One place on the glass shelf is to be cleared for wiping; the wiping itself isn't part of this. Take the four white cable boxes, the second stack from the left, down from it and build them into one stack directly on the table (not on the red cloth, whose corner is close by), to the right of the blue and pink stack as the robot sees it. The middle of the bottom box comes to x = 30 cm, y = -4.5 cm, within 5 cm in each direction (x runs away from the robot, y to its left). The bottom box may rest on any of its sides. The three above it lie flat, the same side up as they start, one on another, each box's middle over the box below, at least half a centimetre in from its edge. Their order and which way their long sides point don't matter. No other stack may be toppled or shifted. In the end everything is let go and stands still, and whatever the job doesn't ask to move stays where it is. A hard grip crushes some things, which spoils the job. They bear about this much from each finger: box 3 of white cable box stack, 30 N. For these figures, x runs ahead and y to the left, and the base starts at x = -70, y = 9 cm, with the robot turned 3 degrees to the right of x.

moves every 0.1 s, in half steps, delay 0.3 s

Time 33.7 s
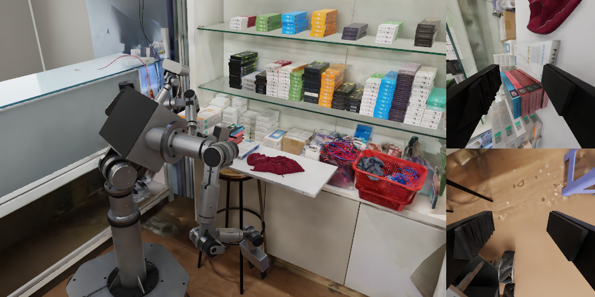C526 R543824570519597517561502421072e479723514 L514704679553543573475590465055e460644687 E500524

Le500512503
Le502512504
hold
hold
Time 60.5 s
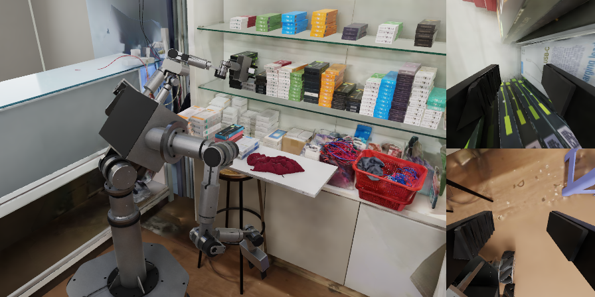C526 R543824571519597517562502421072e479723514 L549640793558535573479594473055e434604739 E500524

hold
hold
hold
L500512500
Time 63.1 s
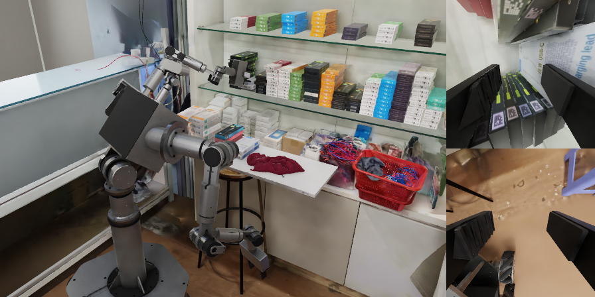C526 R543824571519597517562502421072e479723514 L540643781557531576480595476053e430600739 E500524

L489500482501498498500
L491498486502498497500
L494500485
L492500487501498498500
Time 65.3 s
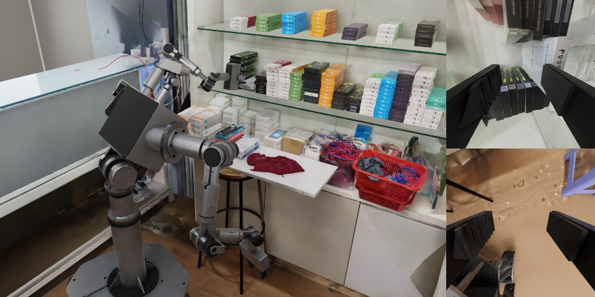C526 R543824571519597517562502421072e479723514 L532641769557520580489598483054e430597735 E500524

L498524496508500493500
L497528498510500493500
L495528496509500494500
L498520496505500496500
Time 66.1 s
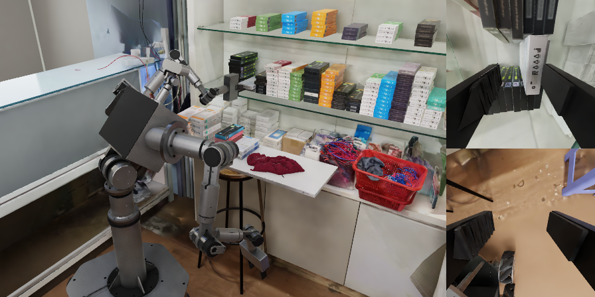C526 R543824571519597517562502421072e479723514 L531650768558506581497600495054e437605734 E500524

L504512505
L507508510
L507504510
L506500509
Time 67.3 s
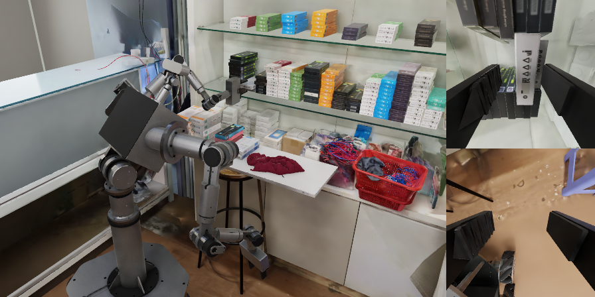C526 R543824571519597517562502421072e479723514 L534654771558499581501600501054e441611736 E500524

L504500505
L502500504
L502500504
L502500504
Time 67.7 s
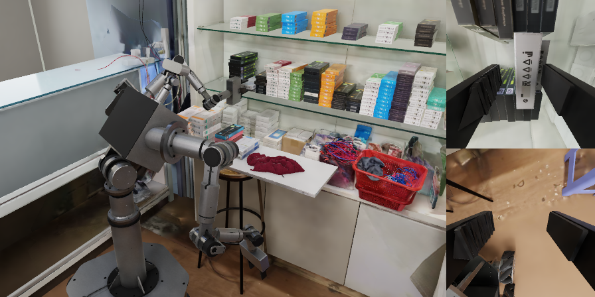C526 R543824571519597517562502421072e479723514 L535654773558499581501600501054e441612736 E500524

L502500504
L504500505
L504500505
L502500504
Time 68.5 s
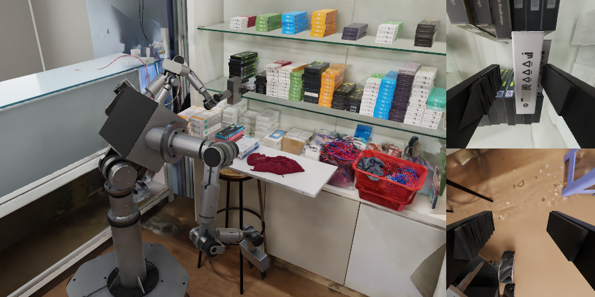C526 R543824571519597517562502421072e479723514 L536655774558499581500600502054e441612736 E500524

L498500513498498499493e497506510
L496500509498498499493e497506510
L500500500498500499493
L496500509498498499493
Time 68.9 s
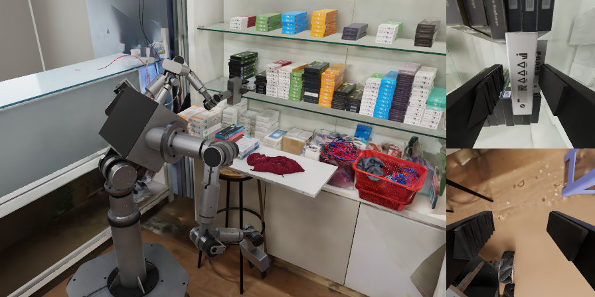C526 R543824571519597517562502421072e479723514 L536656774558500581498600501046e441612736 E500524

L500498500500500500493
L500498500500500500493
L500498500501500498493
L500498500501500498493
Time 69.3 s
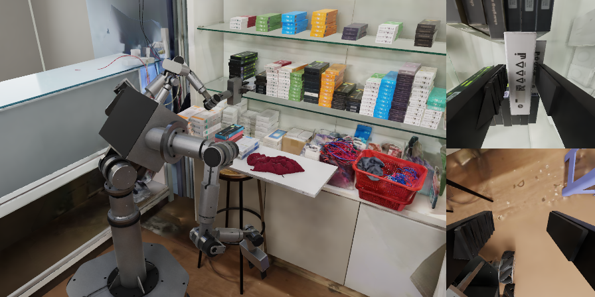C526 R543824571519597517562502421072e479723514 L536656774558501581499600499037e441613737 E500524

L500500500500500500493
L502500501500500500493
L502498501500500500493
L500498500500500500493
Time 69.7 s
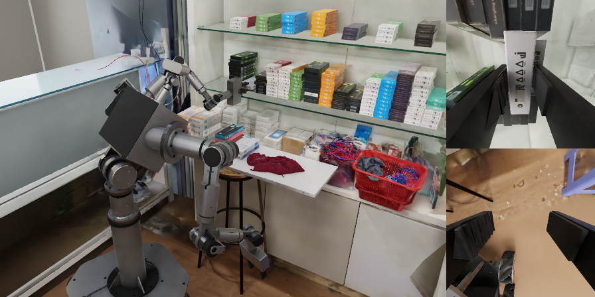C526 R543824571519597517562502421072e479723514 L536656774558500581500600500028e441613737 E500524

L500498500500500500493
L500498500500500500493
L500498500501500498495
L501500498501500498506
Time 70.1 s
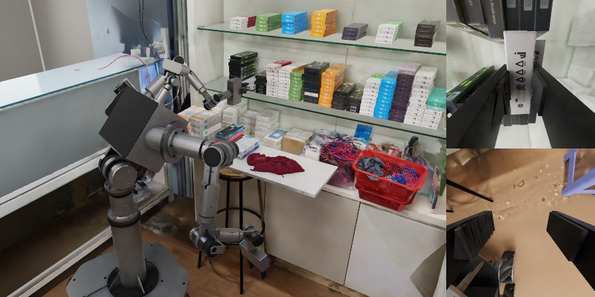C526 R543824571519597517562502421072e479723514 L536656774558501581499600499023e441613737 E500524

hold
hold
hold
L497498490500498500500
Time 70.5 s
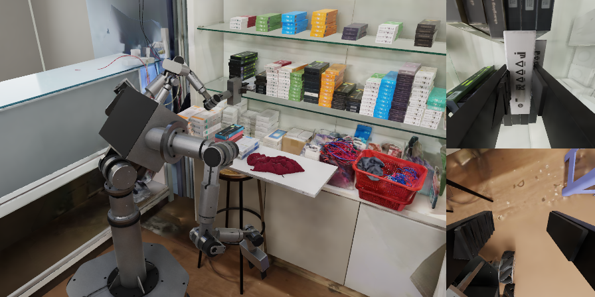C526 R543824571519597517562502421072e479723514 L536656774558500581500600500023e441613737 E500524

L494496478500494500500
L491498476
L489502474
L485502476
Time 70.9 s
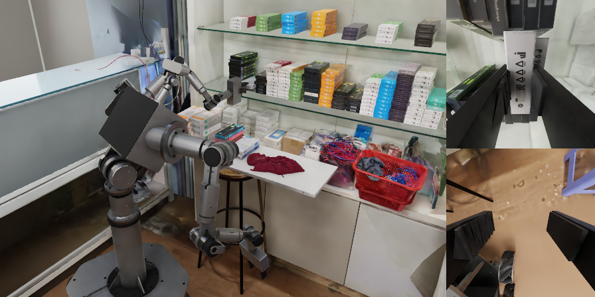C526 R543824571519597517562502421072e479723514 L535655773557500582500600500023e441613736 E500524

L485502476
L486502475
L486500475
L485500476
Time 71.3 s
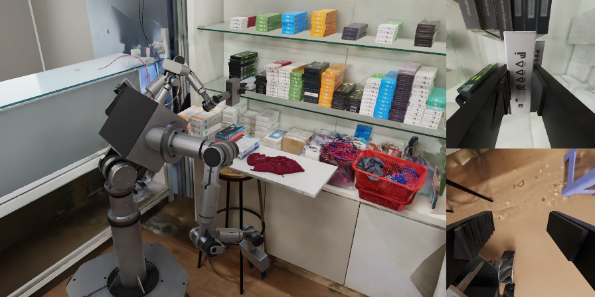C526 R543824571519597517562502421072e479723514 L532655768556499583500600501023e442612734 E500524

L489502484
L490502483
L487500478
L485500476
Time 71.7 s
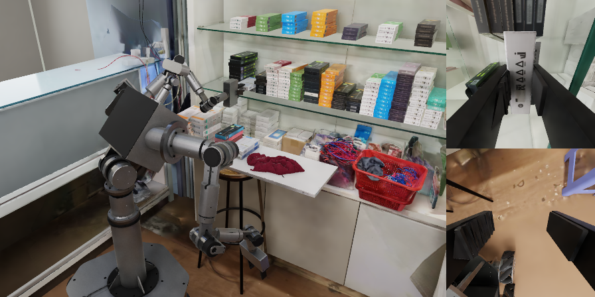C526 R543824571519597517562502421072e479723514 L529655764556499583500600501023e442610732 E500524

L485500476e499506504
L485502476e501508506
L487504478
L487502478
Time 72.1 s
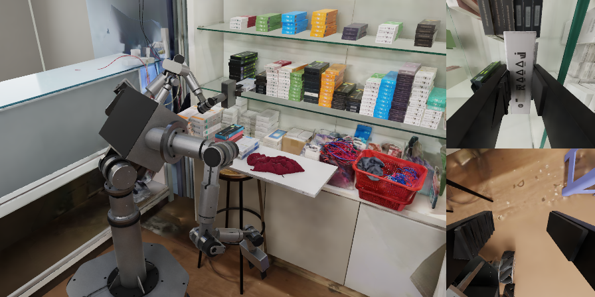C526 R543824571519597517562502421072e479723514 L526654759556499583500600501023e443610731 E500524

L490500483
L490500483
L487502478
L485502476e504510505
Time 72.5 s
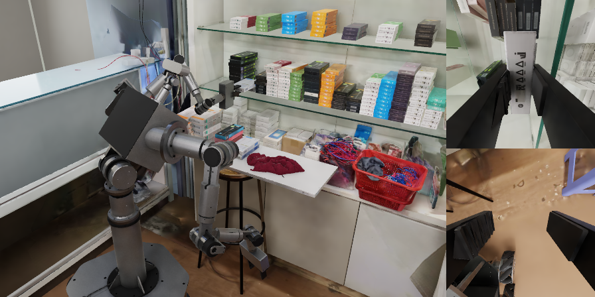C526 R543824571519597517562502421072e479723514 L523654755556499583500600501023e443610731 E500524

L485500476e502514507
L485504476
L485502476
L485502476
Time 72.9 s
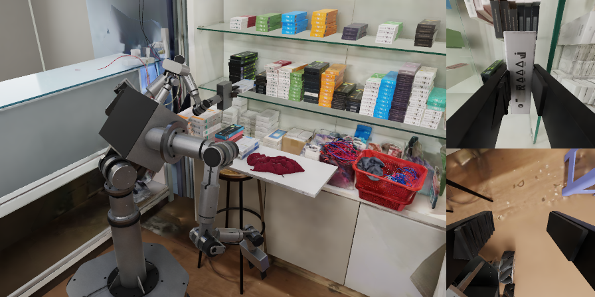C526 R543824571519597517561502421072e479723514 L520654750556499583501600501023e443611730 E500524

L490502483
L490502483e504514505
L487502478e505516506
L486504475
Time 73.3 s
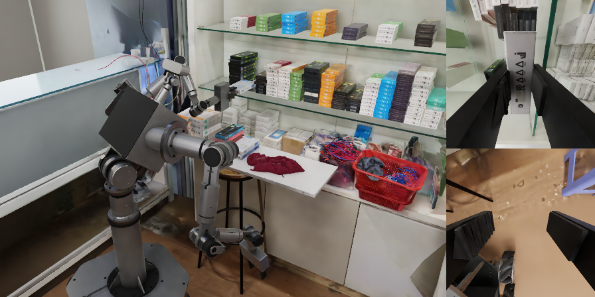C526 R543824571519597517562502421072e479723514 L517654746556499583500600501023e444611729 E500524

L485502476
L485502476
L485502476
L485500476e508518503
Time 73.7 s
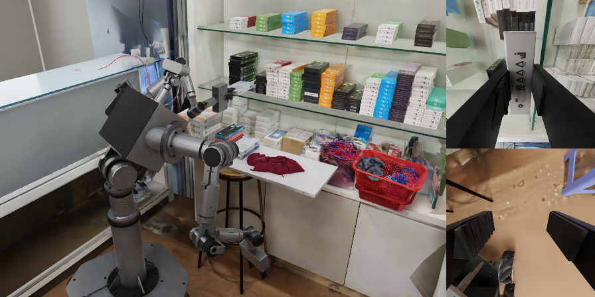C526 R543824571519597517562502421072e479723514 L514654741556499583501600501023e445613728 E500524

L490500483e506522509
L493504482
L492502477
L490500473
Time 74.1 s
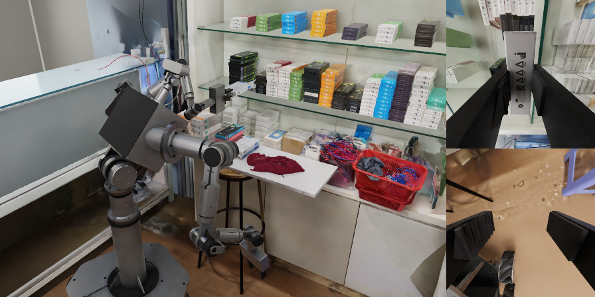C526 R543824571519597517561502421072e479723514 L511654736556499583501600501023e447615727 E500524

L490500473e509518494
L490500473e511524496
L493504482
L495504484
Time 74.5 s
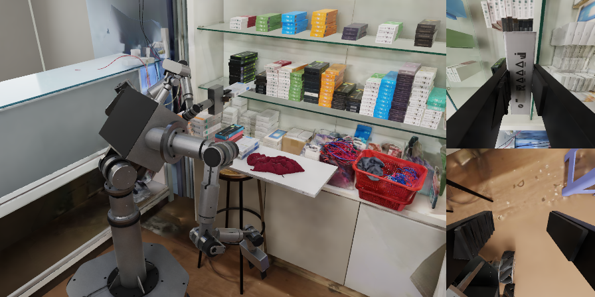C526 R543824571519597517562502421072e479723514 L509654732556499583501600501023e448616725 E500524

L492500477
L492500474
L492500477e509522494
L493500480e510526500
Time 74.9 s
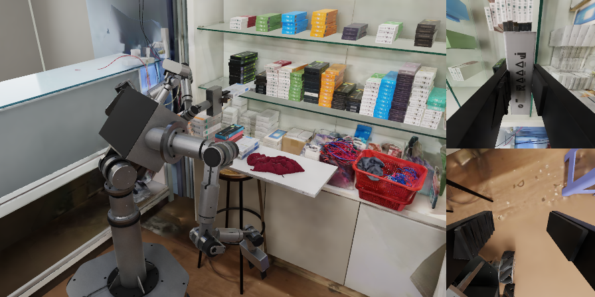C526 R543824571519597517562502421072e479723514 L507654727556499583500600501023e450620724 E500524

L493504482
L494502488
L496494485
L498488479
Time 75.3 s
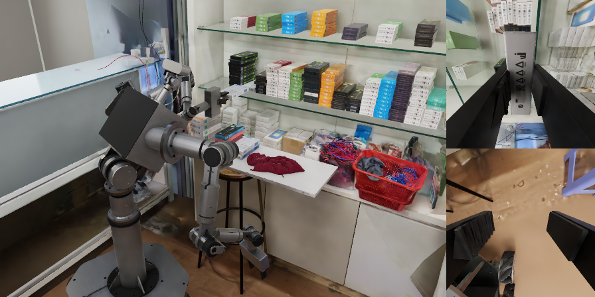C526 R543824571519597517562502421072e479723514 L505654723556499583500600500023e452622721 E500524

L498484476e506510492
L497484478e506514492
L497488478
L497488480
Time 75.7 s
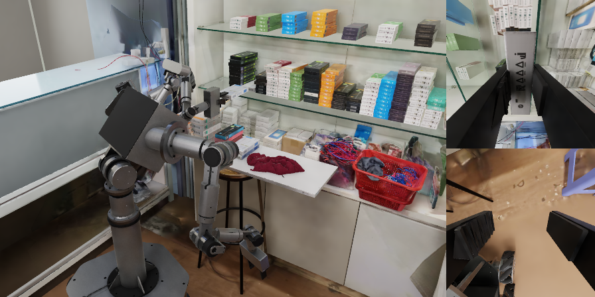C526 R543824571519597517562502421072e479723514 L505652719556499583500600500023e453623719 E500524

L500496490
hold
hold
hold
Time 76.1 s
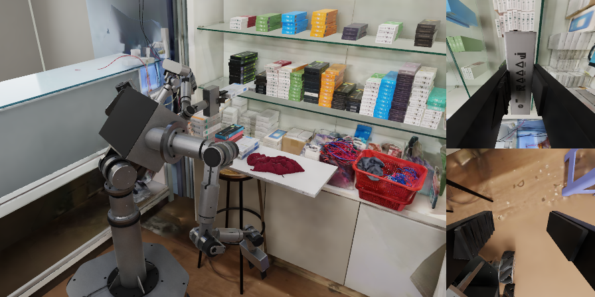C526 R543824571519597517562502421072e479723514 L504650715556500583500600500023e454624717 E500524

L504508495e502504494
L518534483501500506500e511512476
L532564467500498510500e520524450
L540588453500498510500e524538428
L545606443500498507500e523548412
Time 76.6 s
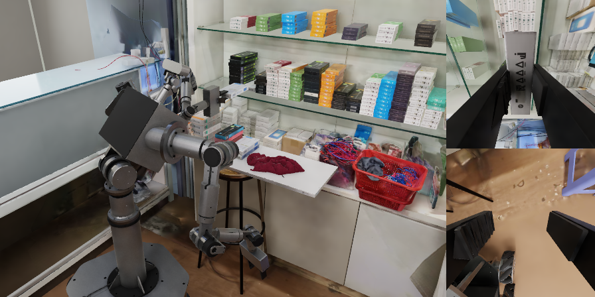C526 R543824571519597517562502421072e479723514 L505651713556500583500600501023e454625714 E500524

L542612437498500506500e517554403
L537610430e508558399
L531602428496502499500e501560398
L525588429494504498500e491554408
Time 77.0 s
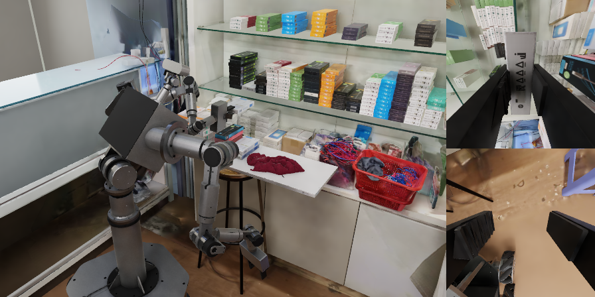C526 R543824571519597517562502421072e479723514 L514671703554504584493600500023e458633699 E500524

L519570434494504495500e487546420
L512550447494504495500e487534440
L507528468e491520466
L502510487e497508488
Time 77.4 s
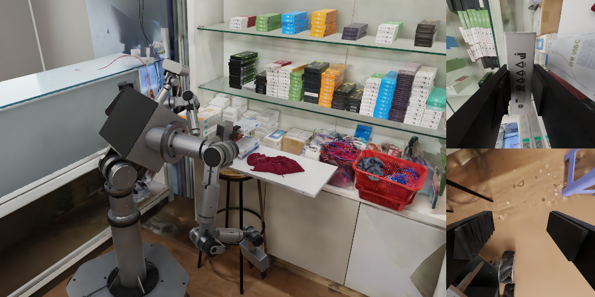C526 R543824571519597517562502421072e479723514 L521692688556508582493600495023e458644679 E500524

hold
hold
hold
hold
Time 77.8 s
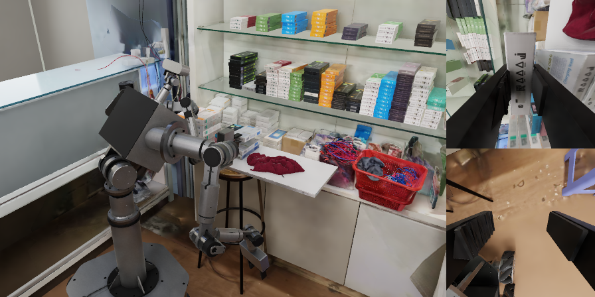C526 R543824571519597517562502421072e479723514 L522698682557509581494600493023e457648672 E500524

L497518510497502500500e502496504
L492552531492502504500e504492508
L488556536494500505500e502494507
L494524518e502498504
L500504503
hold
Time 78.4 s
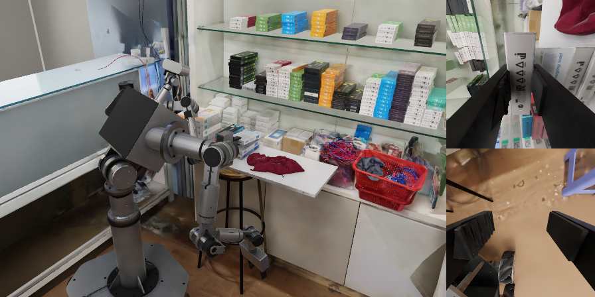C526 R543824571519597517562502421072e479723514 L521705686558513581492599490023e457648673 E500524

hold
hold
L500504500
L500510500
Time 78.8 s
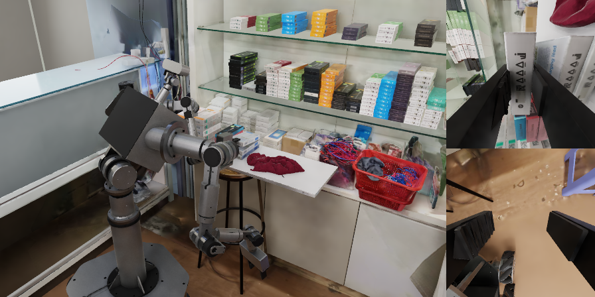C526 R543824571519597517562502421072e479723514 L520707687558513581492599489023e457648674 E500524

L500506503487500508532e511500543
L499500502475500516532e515480571
L499498504474500518509
L499498504474500518500
L499496504474500518500
L500494503475500516500
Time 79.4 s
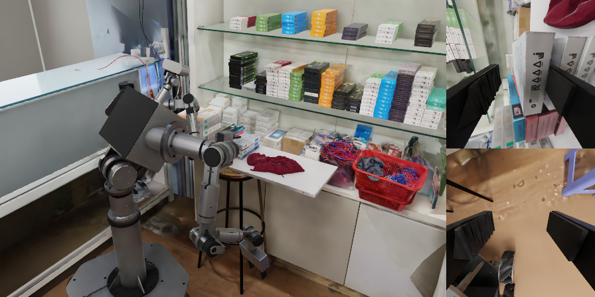C526 R543824571519597517562502421072e479723514 L520708687556527578485596478055e459646682 E500524

L493496492486500509500e500498530
L488496483e502514504
L484504478
L485502476
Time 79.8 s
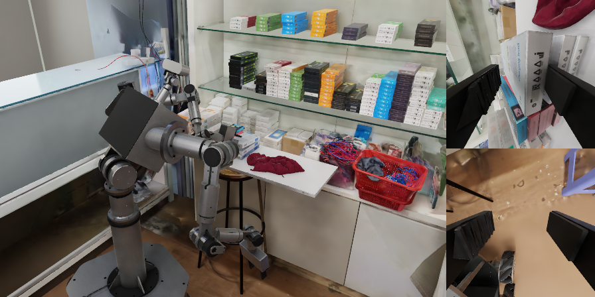C526 R543824571519597517562502421072e479723514 L520707688552547572473588462055e460639692 E500524

L489500482
L489492484
L489484484
L489482484e501508496
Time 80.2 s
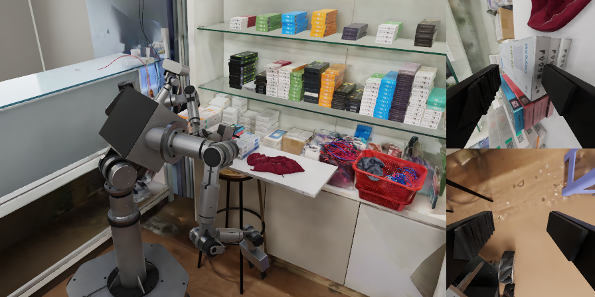C526 R543824571519597517562502421072e479723514 L518707684552548571472588461055e460640691 E500524

L492478487502500497500e500510497
L494478491504500498500
L495474494505500496500
L496474495505500496500
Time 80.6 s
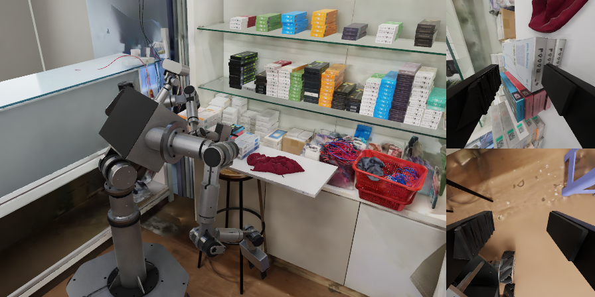C526 R543824571519597517562502421072e479723514 L515703681551547572473588461055e459640690 E500524

L498474493505500496500
L498478493
L500490497e502508501
Le502512504
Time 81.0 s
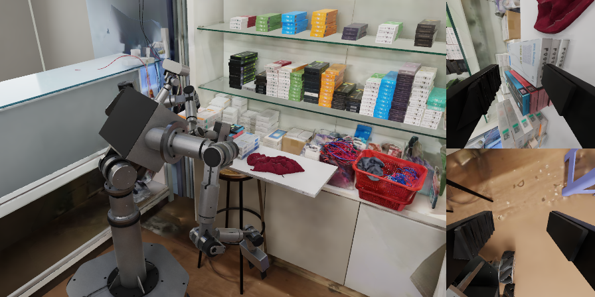C526 R543824571519597517562502421072e479723514 L514698679553543573475590465055e459639688 E500524

hold
hold
hold
L509490514504500498500e500492507
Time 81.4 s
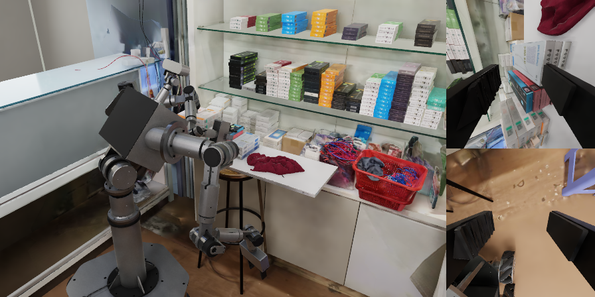C526 R543824571519597517562502421072e479723514 L514696678553542573475591466055e459639688 E500524

L535466553506500495500e499468532
L564432605509500494500e493436562
L578398650512498494500e481410588
L573372687513496492500e462392604
L554358709512494494500e441386613
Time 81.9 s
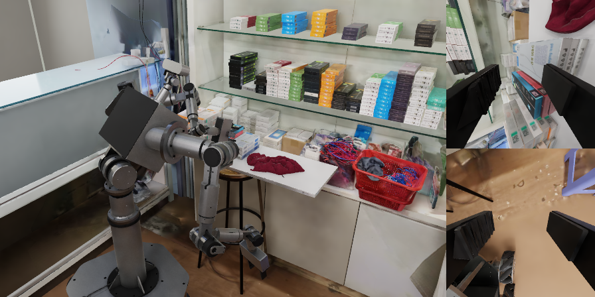C526 R543824571519597517561502421072e479723514 L519692686554540574476592468055e458634693 E500524

L525354718508494496500e420390618
L498366708e404402613
L477390682497498498500e398422601
L466418649494498498500e406446582
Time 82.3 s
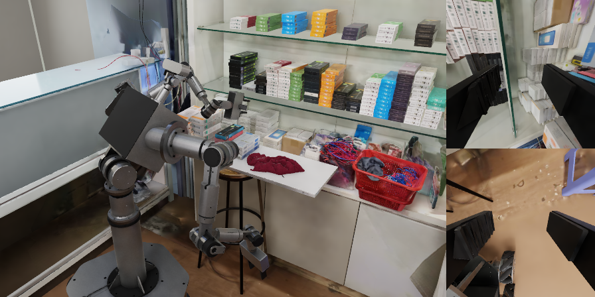C526 R543824570519597517561502421072e479723514 L533665727554531578480595476055e449613714 E500524

L467446608494498498500e426468560
L479470559496500499500e454484535
L492488521e482494514
L499496504
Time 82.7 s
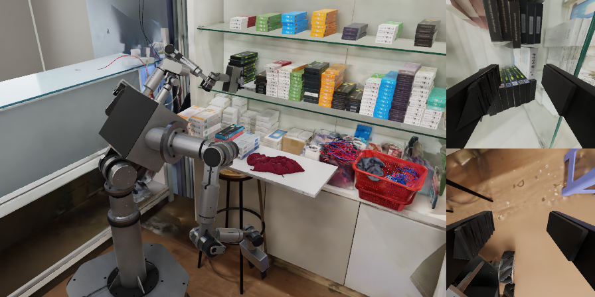C526 R543824571519597517561502421072e479723514 L529644762553532578481595474055e431597734 E500524

hold
hold
hold
L502502504e502502501
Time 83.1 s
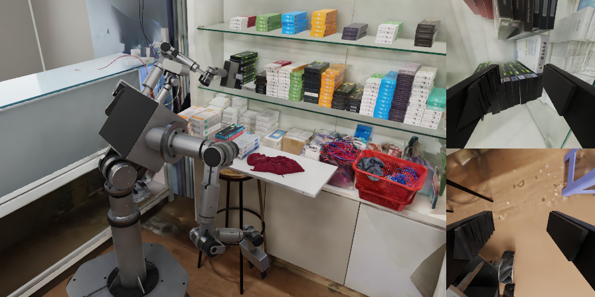C526 R543824571519597517562502421072e479723514 L527641768554533578481594473055e426595738 E500524

L509508514496498505500e507506500
L517516528494496508500e514510498
L524522538493496510500e520514497
L531522546490498513500e524520495
L535522551490498513500e526524495
L538520553490500510500e529526494
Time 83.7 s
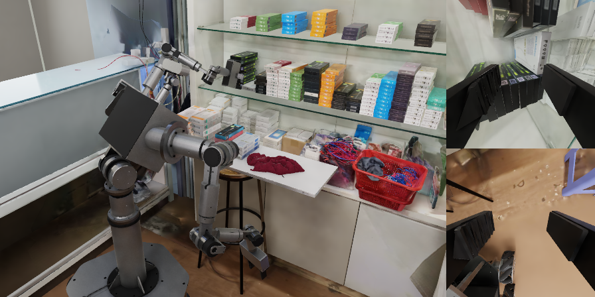C526 R543824571519597517562502421072e479723514 L530644772551538577477593470055e427597738 E500524

L543516552490502507500e529528494
L543508552490504503500e529530494
L541502548492506501500e526530495
L537494548494506498500e525528494
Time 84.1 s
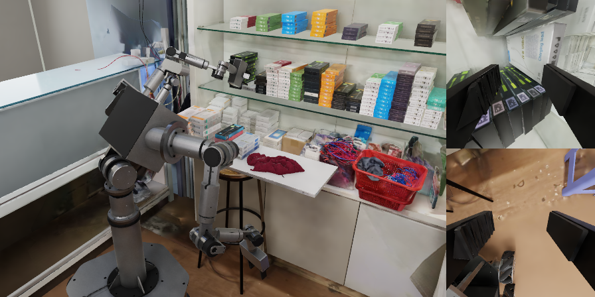C526 R543824571519597517562502421072e479723514 L538648783547548574469587463055e433602737 E500524

L535490541496506495500e522526494
L526486535499504494500e519522494
L519488524e514518495
L510492513501502498500e510510497
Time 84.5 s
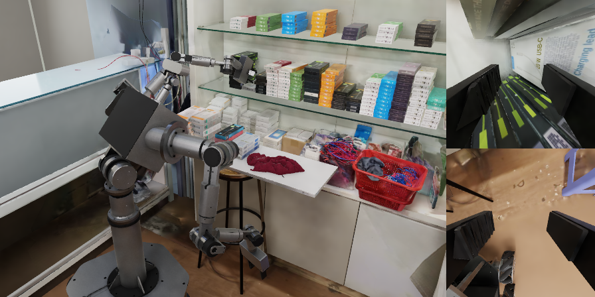C526 R543824571519597517562502421072e479723514 L547648794551552568467585460055e438608736 E500524

L505498504e500502500
hold
hold
hold
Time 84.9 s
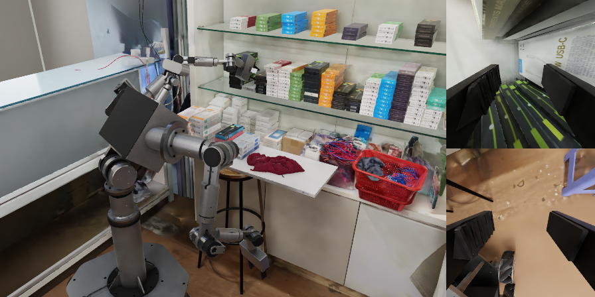C526 R543824571519597517562502421072e479723514 L551646798554551567468586461055e441611735 E500524

hold
L500514500
L500524500
L500528500
L500516500
L500514500
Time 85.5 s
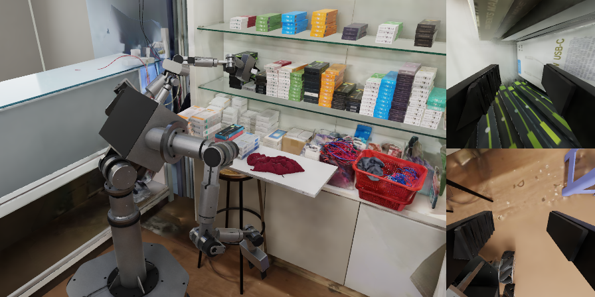C526 R543824571519597517562502421072e479723514 L551647798554551567468586461055e441611735 E500524

L500522500
L493514490
L486502479
L485502476
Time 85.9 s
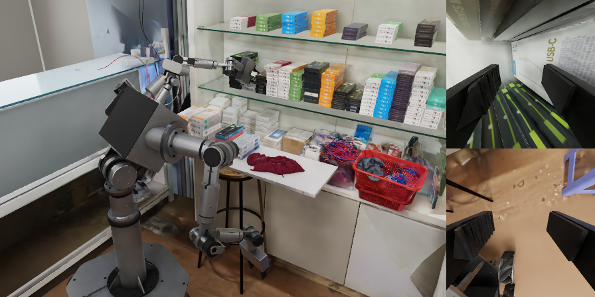C526 R543824571519597517562502421072e479723514 L551651798554550567468586461055e440611736 E500524

L487500478
L485498476
L486500475
L490502483
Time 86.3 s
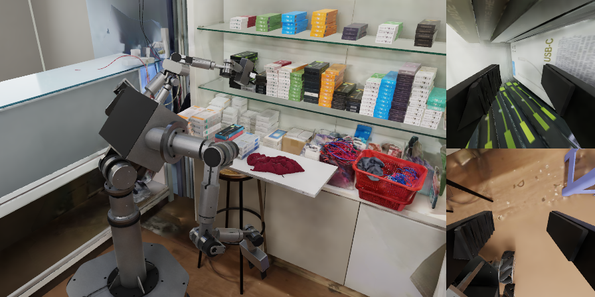C526 R543824571519597517562502421072e479723514 L549651794554550567468587462054e438608737 E500524

L490502483
L487500478
L485500476
L485500476
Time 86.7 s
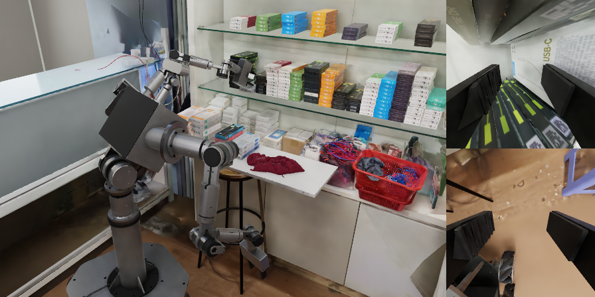C526 R543824571519597517562502421072e479723514 L547651789555550567468587462054e435605738 E500524

L485500476
L486500475
L490500483
L490500483
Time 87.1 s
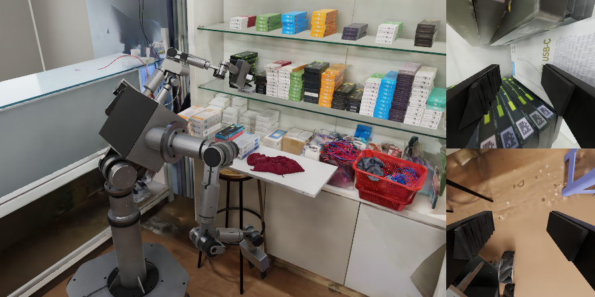C526 R543824571519597517562502421072e479723514 L543651784554550567468587462054e433602738 E500524

L487500478
L486500475
L485500476
L485500476
